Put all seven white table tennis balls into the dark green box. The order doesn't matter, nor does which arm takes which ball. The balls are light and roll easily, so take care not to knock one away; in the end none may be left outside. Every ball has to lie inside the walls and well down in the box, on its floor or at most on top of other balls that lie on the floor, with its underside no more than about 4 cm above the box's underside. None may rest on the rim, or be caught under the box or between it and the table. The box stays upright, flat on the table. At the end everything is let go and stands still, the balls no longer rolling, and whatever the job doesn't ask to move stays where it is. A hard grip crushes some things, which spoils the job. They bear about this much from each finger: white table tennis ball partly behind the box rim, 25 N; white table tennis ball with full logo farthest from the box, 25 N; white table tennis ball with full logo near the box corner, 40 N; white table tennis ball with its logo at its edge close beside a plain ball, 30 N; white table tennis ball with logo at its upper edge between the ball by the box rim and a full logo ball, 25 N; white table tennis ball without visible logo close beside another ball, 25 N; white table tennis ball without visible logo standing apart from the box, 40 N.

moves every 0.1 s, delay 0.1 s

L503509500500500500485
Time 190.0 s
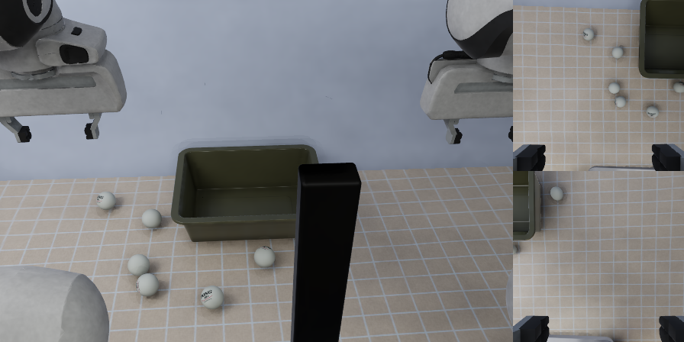C537 R581596396500600498600500507078e588508283 L432593392501600500600499507079e439511276

L506518500500500500485
L514539500
L518552501500501500505
L521562501
L520561501
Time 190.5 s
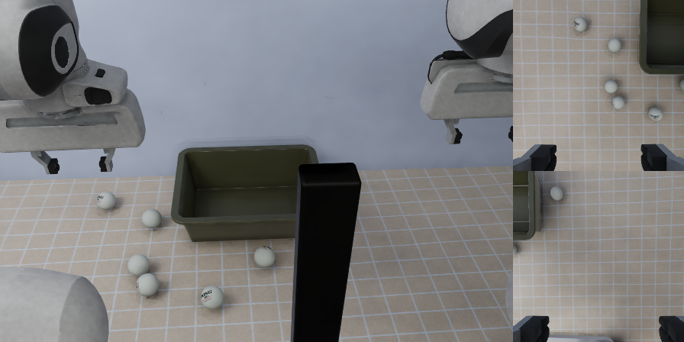C537 R581596396500600498600500507078e588508283 L437610391501600499600499506063e438508284

L521561501
L520561501
L520561502501501501500
L519560502
L516552501
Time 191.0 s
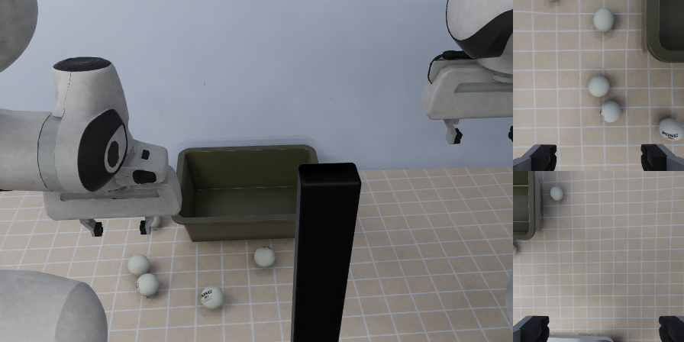C537 R581596396500600498600500507078e588508283 L447641391500600500600500506063e439504314

L511544502
L506528503
L503518502
L501506502
hold
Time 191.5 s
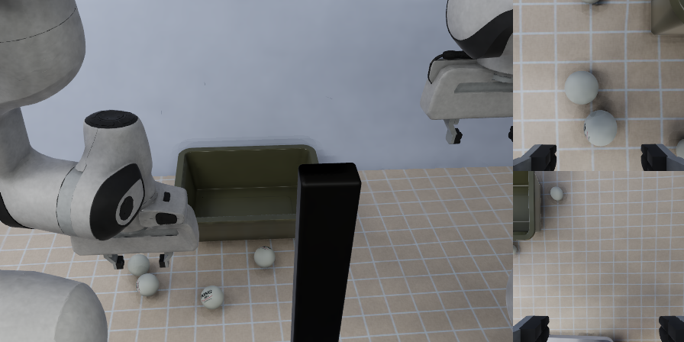C537 R581596396500600498600500507078e588508283 L451658391500600500600500505063e440510339

hold
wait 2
L500510500
L501519500
L502530500
L502534501
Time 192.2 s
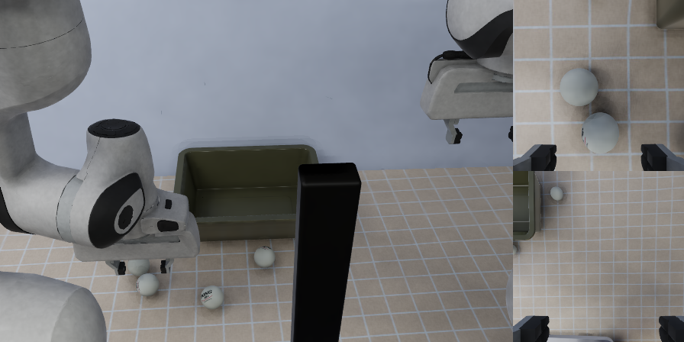C537 R581596396500600498600500507078e588508283 L452663391500600500600500505063e441513345

L501526501
L500517502
L499505502500500500476
L499502501500500500476
L500501500500501500488
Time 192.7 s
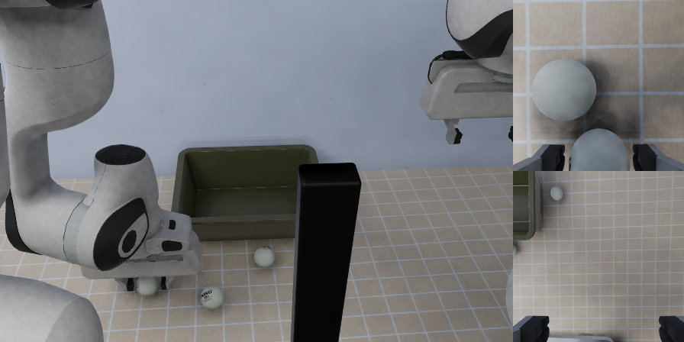C537 R581596396500600498600500507078e588508283 L452672392500600500600500506045e445520356

L500500500
L500492500
L500485500
L504465504500500501500
L508451508500500503500
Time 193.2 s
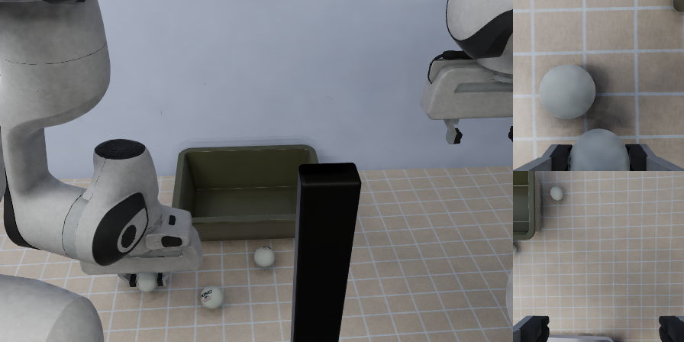C537 R581596396500600498600500507078e588508283 L452668392500600500600500505039e444517352

L520446519499500505500
L529452527499500506500
L538466538499500507500
L539474542499499508500
L541485544499499509500
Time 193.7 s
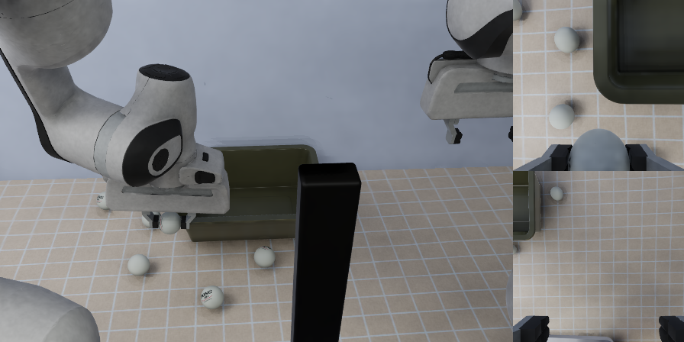C537 R581596396500600498600500507078e588508283 L465645406490600500599510505039e445509334

L543493545499500509500
L537505540499500508500
L530510533500500507500
L516513519500500505500
L508512509500500503500
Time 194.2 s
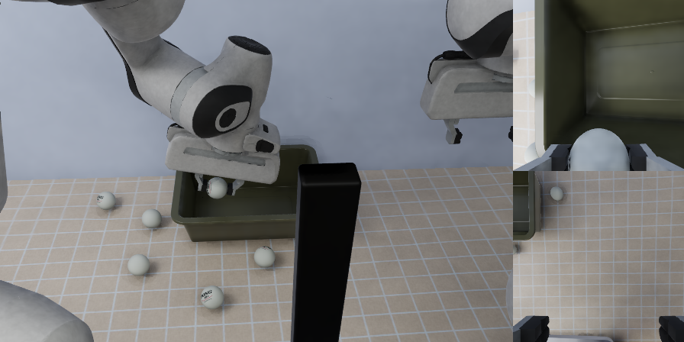C537 R581596396500600498600500507078e588508283 L482645426477597499597523505039e453516348

L501506502
hold
hold
hold
hold
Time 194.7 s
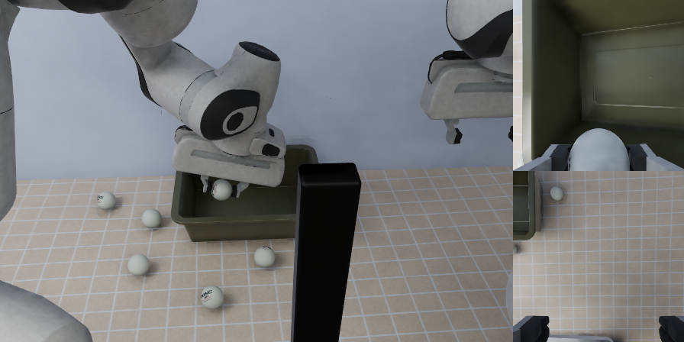C537 R581596396500600498600500507078e588508283 L483647428475597499597525505039e455519352

hold
L501507501
L503514502
L505530505
L507541508
L505540507
L502532504
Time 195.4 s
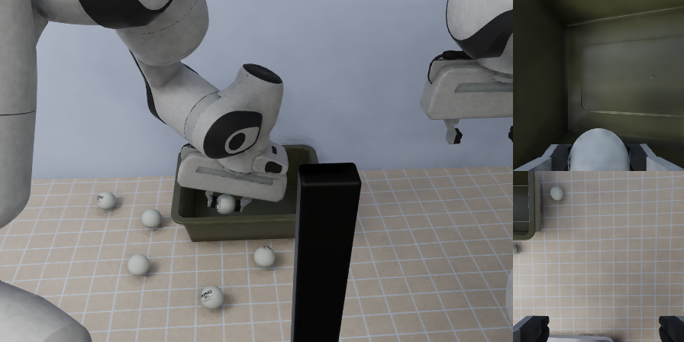C537 R581596396500600498600500507078e588508283 L485660429475597498597525505039e458524358

L500518502
L500512501
L501506502500500500512
L501503502500500500512
L501490502500500500508
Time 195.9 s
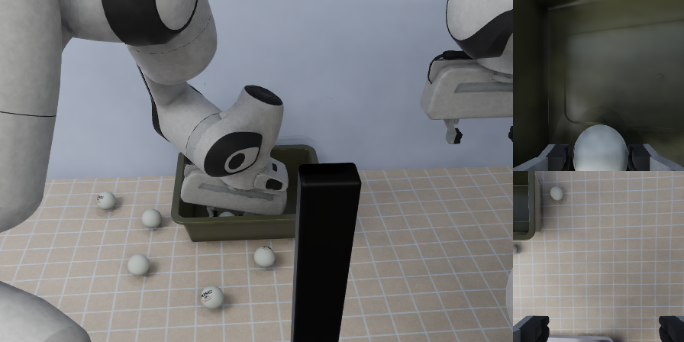C537 R581596396500600498600500507078e588508283 L485667429475597498597525505047e460529362

L500479501
L505456492503500498500
L510442484505500496500
L520447464509501493513
L528460453511501491513
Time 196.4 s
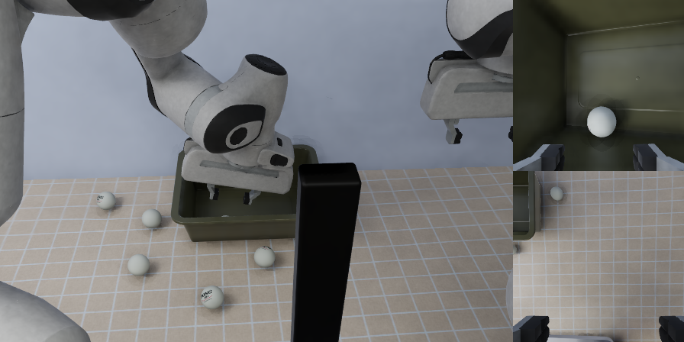C537 R581596396500600498600500507078e588508283 L489649426479598505598521506053e457519352

L534495446513502489508
L533516450513501489500
L521540471510501492500
L511548488507501495500
L503538505504500498500
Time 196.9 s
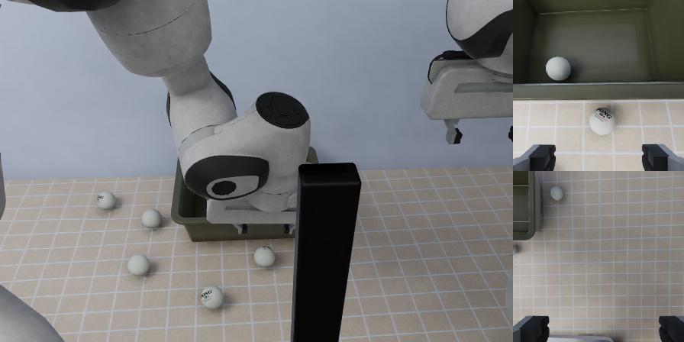C537 R581596396500600498600500507078e588508283 L504652404494597525600505505064e459514341

L503524504
L502506503
hold
hold
hold
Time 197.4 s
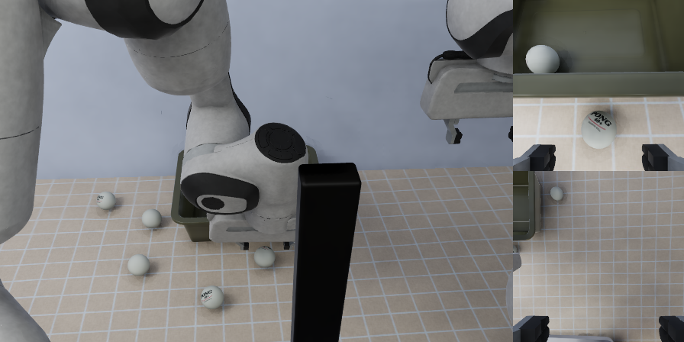C537 R581596396500600498600500507078e588508283 L505660405495596527600503505064e466520347

hold
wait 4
L500507503
L500515505
L500526507
L500529508
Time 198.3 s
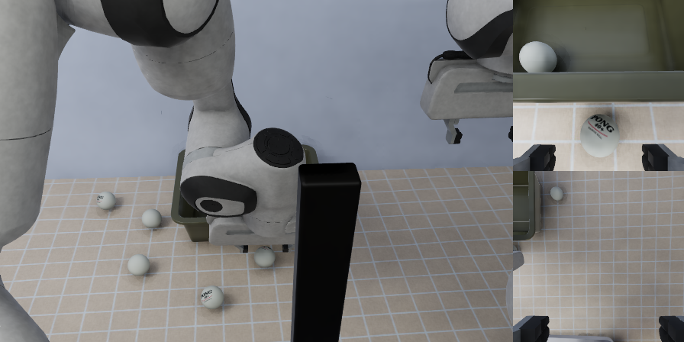C537 R581596396500600498600500507078e588508283 L504664406495596527600503505064e469523350

L500522507
L501512505
L501503502501500500475
L500501501500500500475
L500501500500500500488
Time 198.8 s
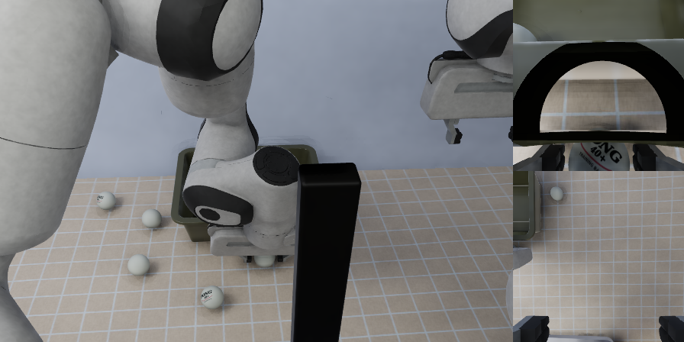C537 R581596396500600498600500507078e588508283 L504672409495596527600503505045e475529354

hold
L501492497
L501484495
L501462489
L500447484
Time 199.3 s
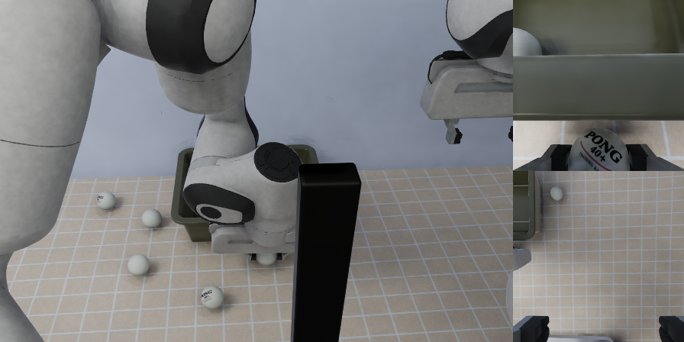C537 R581596396500600498600500507078e588508283 L505668408496596527600503505039e472526351

L500435489497500498500
L500434496495500496500
L501461517491501493500
L502488522491502493500
L507504534488502490500
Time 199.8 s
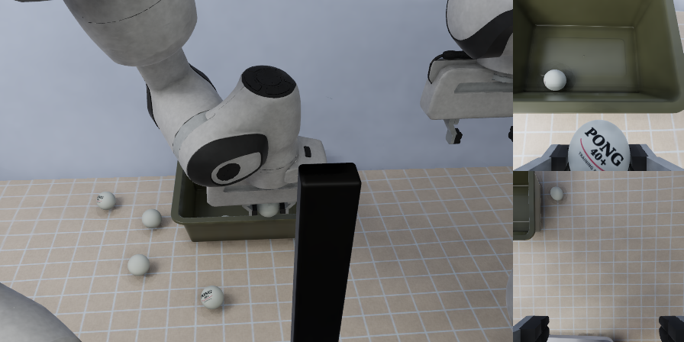C537 R581596396500600498600500507078e588508283 L505641409503598521600495505039e453511338

L507500528491501491500
L506503531490502491500
L508515530490502490500
L508517528491502490500
L503511518493502493500
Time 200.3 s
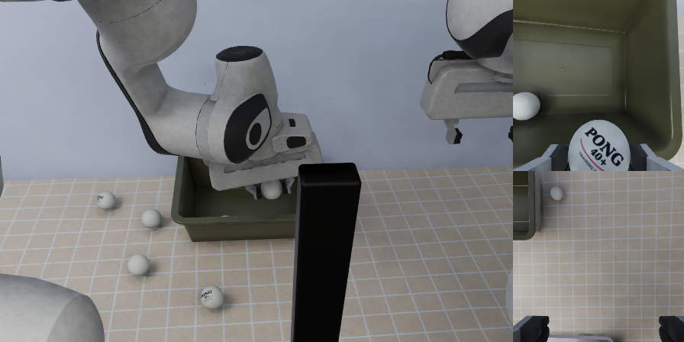C537 R581596396500600498600500507078e588508283 L508646426521598506598479505039e451518352

L504499501496501497500
L504497498
hold
hold
hold
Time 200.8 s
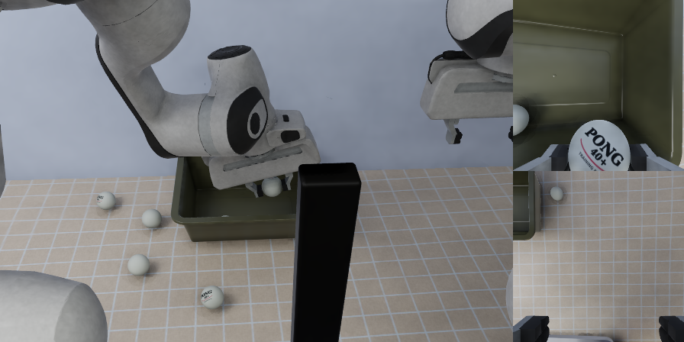C537 R581596396500600498600500507078e588508283 L508647428525597501597475506039e448521357

hold
hold
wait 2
L500507501
L501514504
L502530508
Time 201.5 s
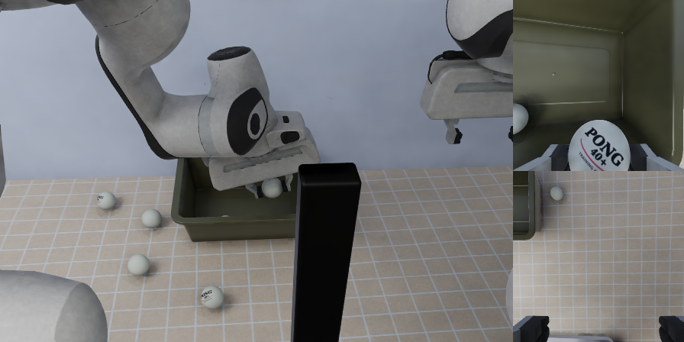C537 R581596396500600498600500507078e588508283 L508649428526597501597474506039e448522359

L503541511
L502540507
L502532504
L501518502
L501512502
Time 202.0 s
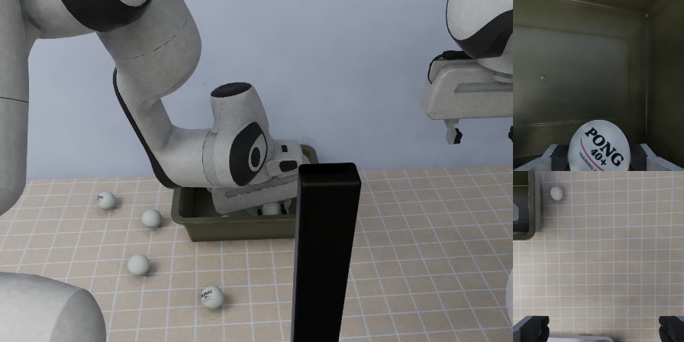C537 R581596396500600498600500507078e588508283 L509665430526597500596474506039e451532369

L500507502501500501512
L500504502501500501512
L501491502501500500508
L501479501
L496456495500500502500
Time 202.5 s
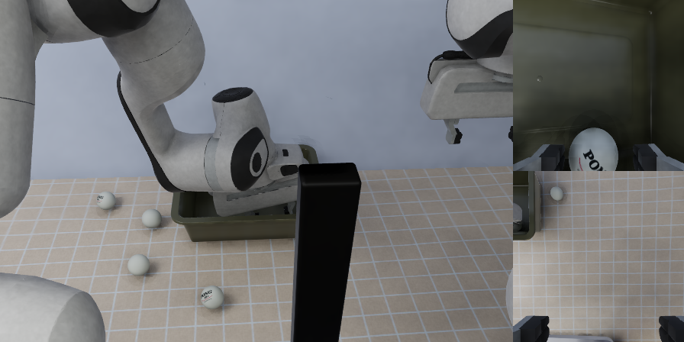C537 R581596396500600498600500507078e588508283 L509665431526597502597474505051e451532368

L492441488499500504500
L480450469499500506513
L469469452500500507513
L461498441500499508508
L463506442501499507500
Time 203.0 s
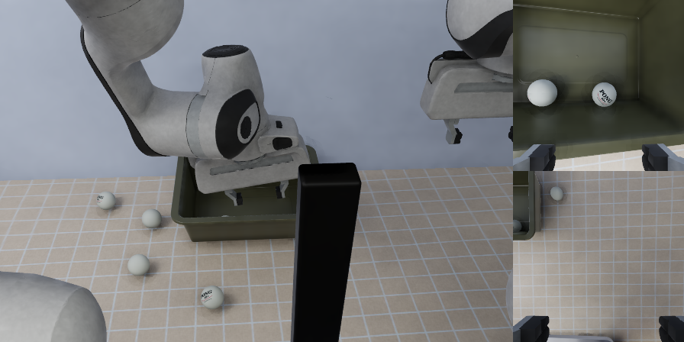C537 R581596396500600498600500507078e588508283 L500645416517599500599484505064e449515348

L466516445501500507500
L465522447501500508500
L470526456501500507500
L476526465501500506500
L487521481501500504500
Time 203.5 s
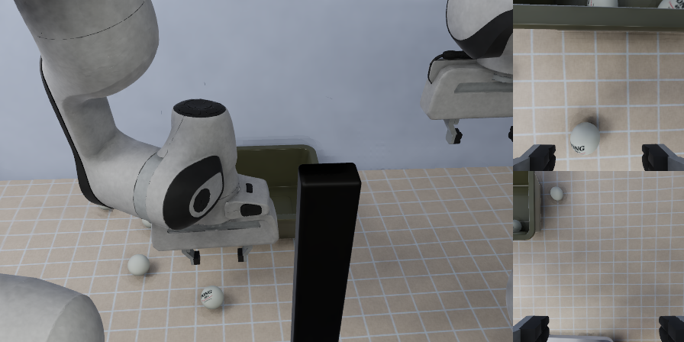C537 R581596396500600498600500507078e588508283 L484654389503600499600497505064e449510337

L494517490
L500508500
L500503501
hold
hold
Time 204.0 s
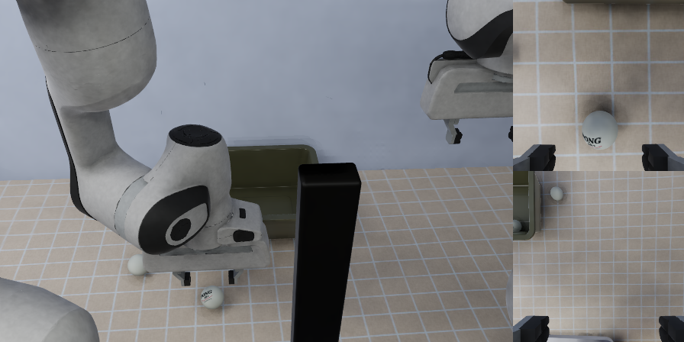C537 R581596396500600498600500507078e588508283 L481660384501600499600499505064e450512341

hold
hold
hold
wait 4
L500508500
L500516500
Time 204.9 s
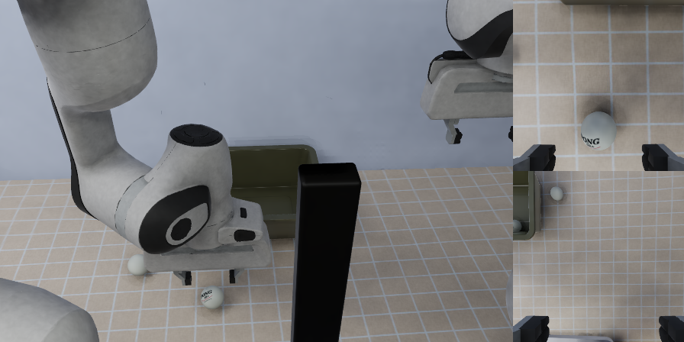C537 R581596396500600498600500507078e588508283 L481660385501600500600499505064e451512342

L501527500500500501500
L501530501
L501523502
L500514501
L499504501501500500474
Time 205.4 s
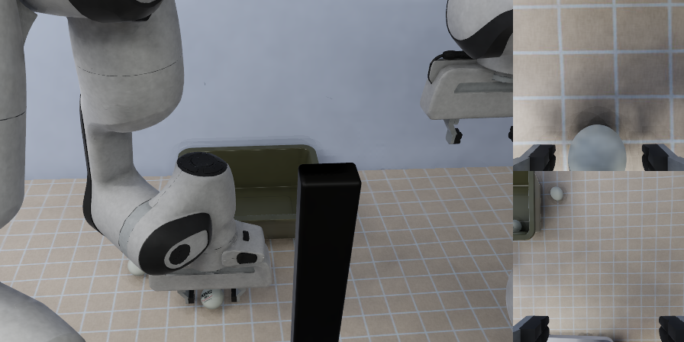C537 R581596396500600498600500507078e588508283 L481672384500600499600500505064e459520352

L500501500500500500474
L501500499500500500489
hold
L500492500
L500483500
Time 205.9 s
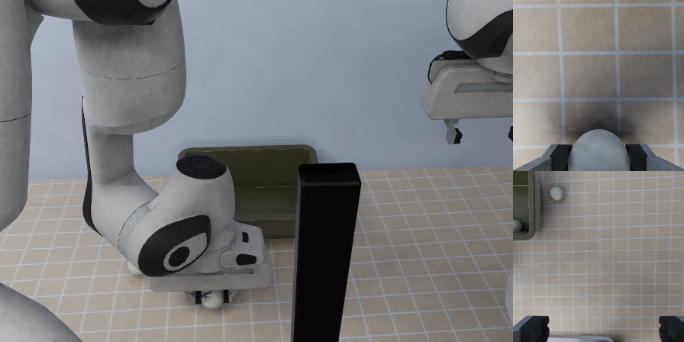C537 R581596396500600498600500507078e588508283 L481672385500600500600500505039e458519351

L500462509500500502500
L500447516499500503500
L502445534499500506500
L504454545499500507500
L508470559499500507500
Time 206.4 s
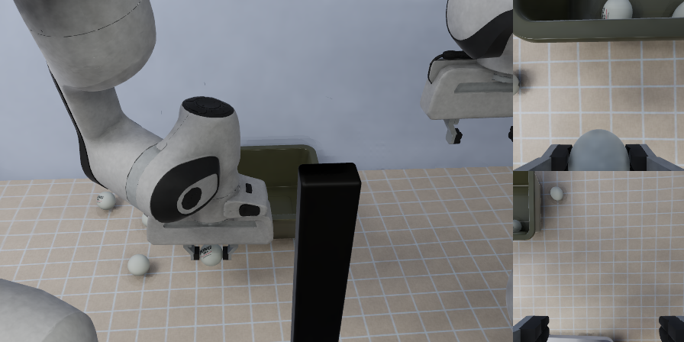C537 R581596396500600498600500507078e588508283 L481651395494600500600506505039e449510337

L507478563499500507500
L506488566499500508500
L507494567499500509500
L507503559499500508500
L506510550499500507500
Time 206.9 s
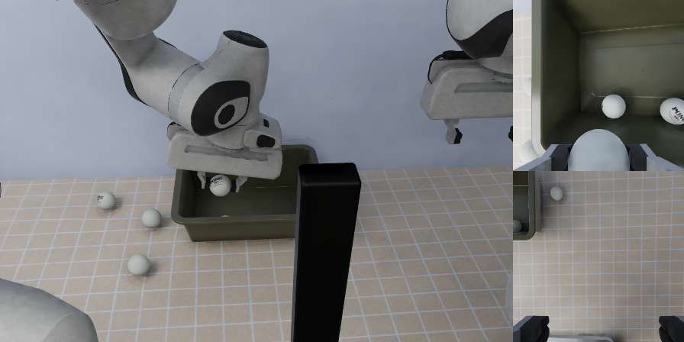C537 R581596396500600498600500507078e588508283 L483642428481598499598519505039e451515347

L504513528500500505500
L502512514500500503500
L501505502
hold
hold
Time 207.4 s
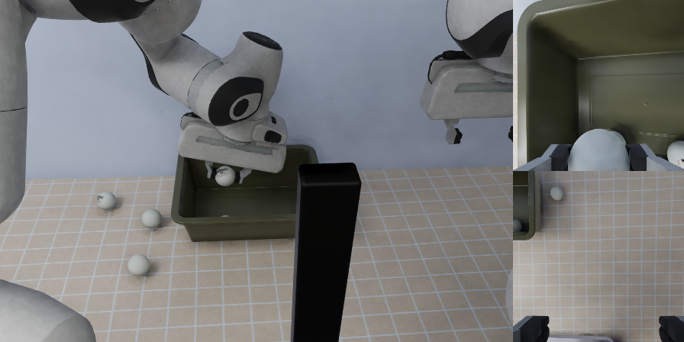C537 R581596396500600498600500507078e588508283 L484647439475597499597525505039e455523358

hold
hold
L501507501
L501514504
L501530508
L501540511
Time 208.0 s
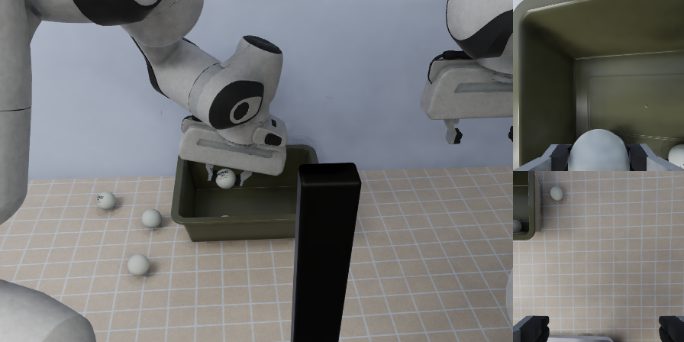C537 R581596396500600498600500507078e588508283 L484651439475597498597525504039e456525360

L501540507
L501532504
L500517502
L500511502
L500505501500499500512
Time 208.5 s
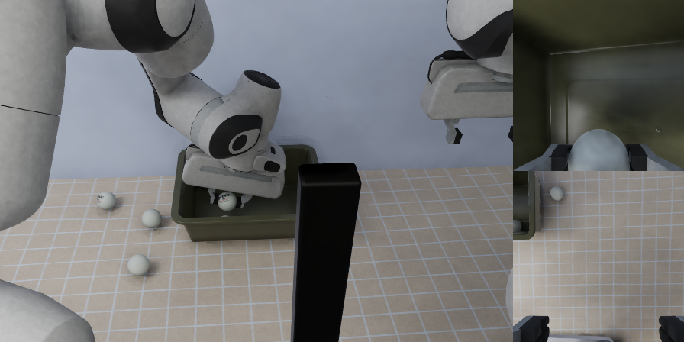C537 R581596396500600498600500507078e588508283 L484667441475597498597525504039e459534368

L501503501500499500512
L500489501500500500507
L500478501
L487459488500502498500
L474450475499504495500
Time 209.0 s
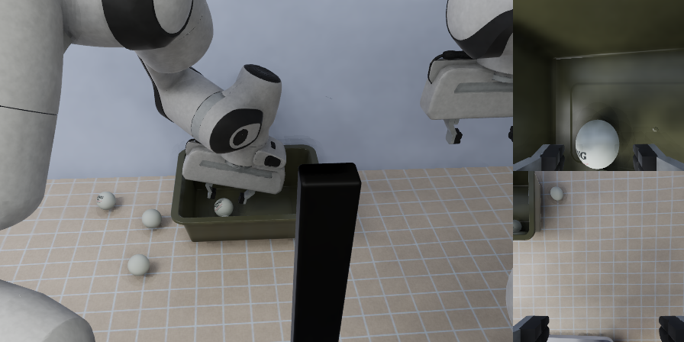C537 R581596396500600498600500507078e588508283 L484662442475597499597525504051e457531365

L457456460499504492513
L453466457499504491513
L452481452499505491508
L452486452500506491500
L451502453500506491500
